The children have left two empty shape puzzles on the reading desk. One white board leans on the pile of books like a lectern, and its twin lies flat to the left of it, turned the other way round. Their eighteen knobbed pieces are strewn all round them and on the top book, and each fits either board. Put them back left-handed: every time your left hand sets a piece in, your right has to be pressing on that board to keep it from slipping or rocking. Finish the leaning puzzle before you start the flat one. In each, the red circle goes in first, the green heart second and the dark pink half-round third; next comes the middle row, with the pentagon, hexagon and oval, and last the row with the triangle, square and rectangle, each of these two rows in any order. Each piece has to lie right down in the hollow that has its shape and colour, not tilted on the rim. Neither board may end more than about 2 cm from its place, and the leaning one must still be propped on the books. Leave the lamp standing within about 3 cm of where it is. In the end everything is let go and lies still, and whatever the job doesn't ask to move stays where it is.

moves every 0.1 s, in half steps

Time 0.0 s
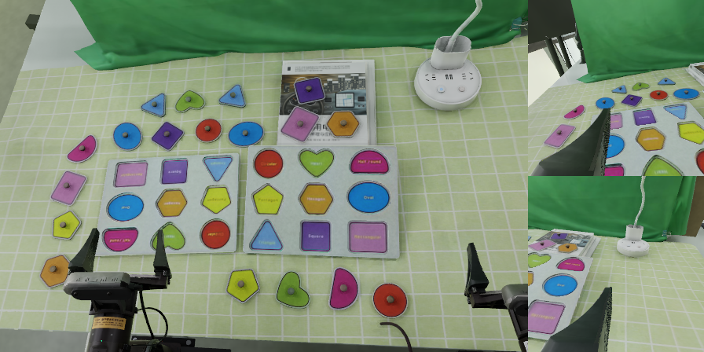C565 R568668294497522598600493504100 L420665303498512599598518500100

R500500500500500500460 L499500504488504521460
R500500500500500500460 L498502509476506542460
R500500500500500500460 L492490522461512561460
R500500500500500500460 L489478535453516571464
R500500500500500500460 L486474552448522574477
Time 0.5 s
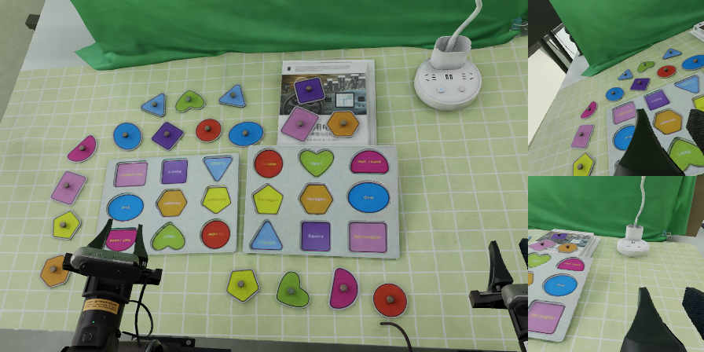C565 R568668294497522598600493504028 L418663306496532595587548487038

R500500500500500500469 L485474564445526572491
R500500500500500500485 L511482573448540568500
L536488578453552561500
L578496572462564553500
L609502566467574548500
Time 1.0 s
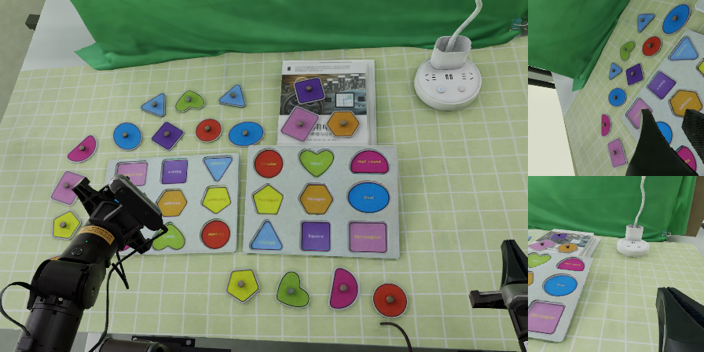C565 R568668294497522598600493504001 L422660320501559581552569449033

L636506548472580544500
L650508535479582545500
L660512514484582542500
L661514500488580541500
R495508503489500508500 L660518482491578538500
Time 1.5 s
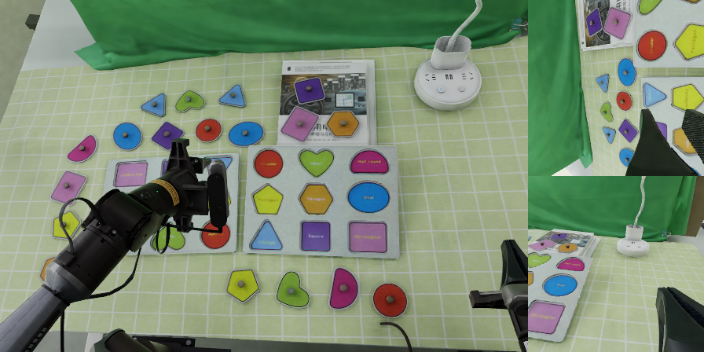C565 R568668294497522598600493504001 L456662326524575561486565425033

R487516507477498517500 L659518468493576538500
R473524509455496528500 L654520452497574537500
R461528510437492533500 L651524441499574537500
R441498512432486536500 L643528428501572536500
R426466515434480538500 L639532421503572536500
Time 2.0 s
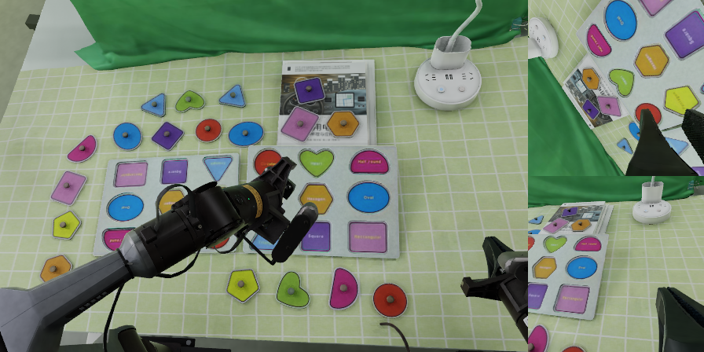C565 R561670296486552584599514508001 L487667316533583544435554446033

R407434513448468533500 L631536410507572535500
R393420507459458529500 L625540403510572537500
R384426499468450523500 L616548397512570538500
R376438495472446522500 L609554394512570538500
R378474511471454520500 L599568394515570542500
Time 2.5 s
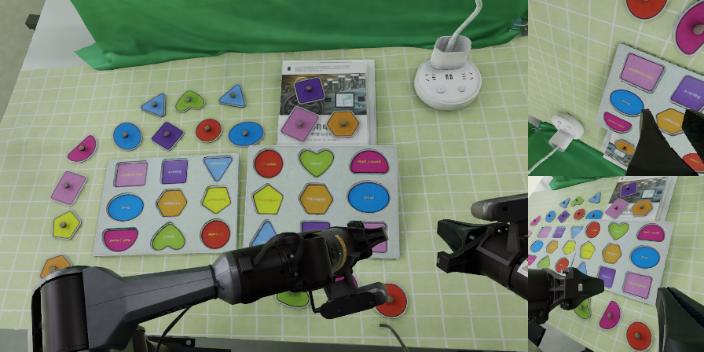C565 R539655298453566559588537529001 L513676296531589533407536491033

R379502529471462518500 L593578397517572543500
R407560545467480509500 L581598416517566545500
R436604556465496501500 L570614435518560547500
R474636552468512492500 L548606464512540538500
R499652543471520488500 L527592484508524531500
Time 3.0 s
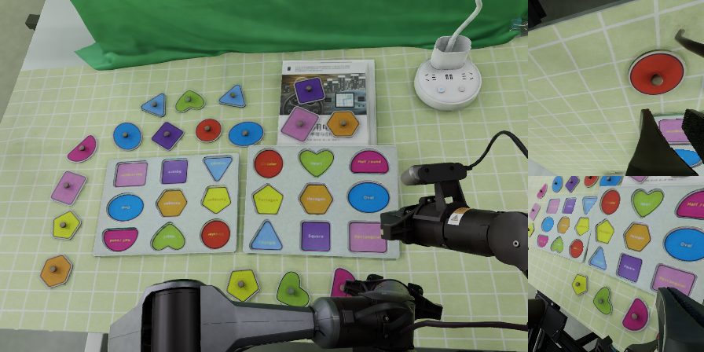C565 R525672307447576536585547525001 L529697282518593531406508532033

R523658522472524483500 L512552498504510518500
R536654505473522479500 L504522499502506510500
R538630488476518480500 L500504498
R536608476478512482500
R523564481487506488500
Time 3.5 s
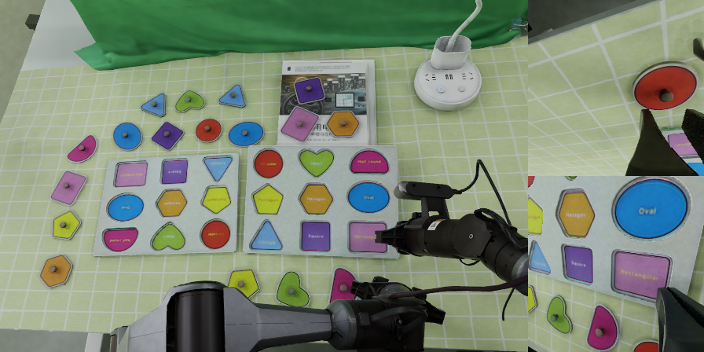C565 R531699306461588528592539505001 L530701282515594532407503535033

R510532490493502493500
R503512495
R504508497 L500502498
R502508498
R502508498
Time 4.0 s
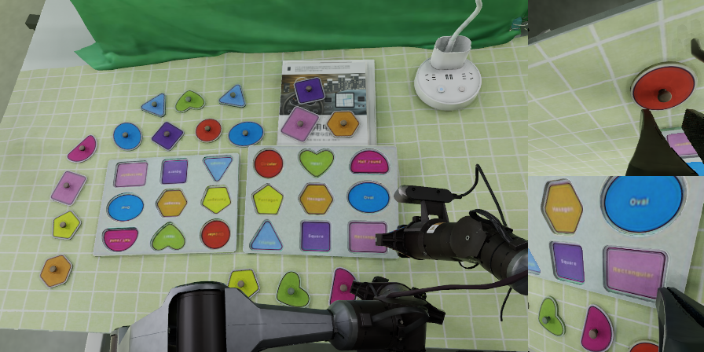C565 R531701306463589527592538503001 L530701282514594532407502536033

R502506498
hold
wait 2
R504508497 L493522497500500502495
R504514497 L486544493500500502495
R504516497 L489546494500500502493
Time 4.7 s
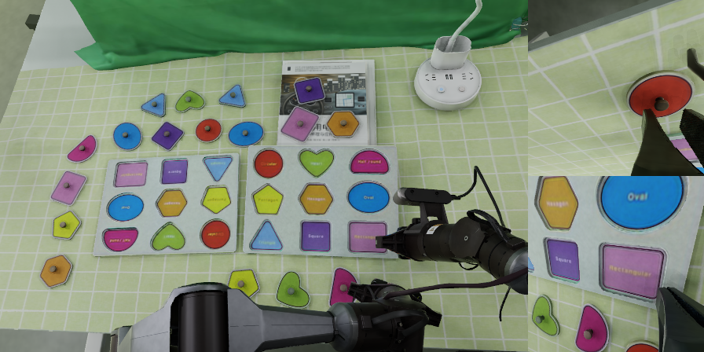C565 R532703305463589526593537505001 L528705281512594532407499536028

R500512500 L493538495500500500493
R500508502 L500520498500500498493
R500506502 L500512500500500498493
R500506500 L498512498498500498493
R500504500 L496512499498498500493
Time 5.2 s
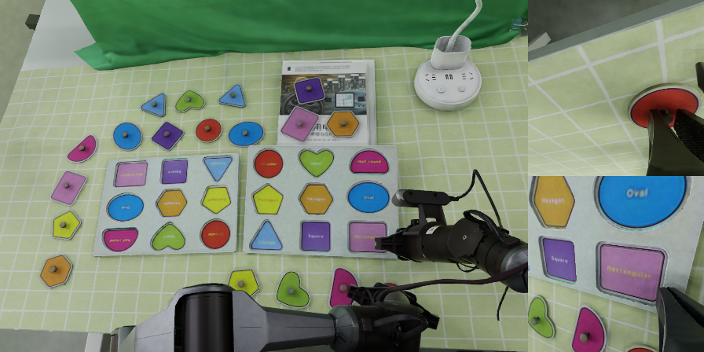C565 R532705305463589526593537506001 L529707281513594532407500537017

R502504500 L494512501498498500493
R502506500 L492512502498498502494
R502506500 L496500501500498500495
R502506500 L500488502500498498495
R504506499 L482472500500494502495
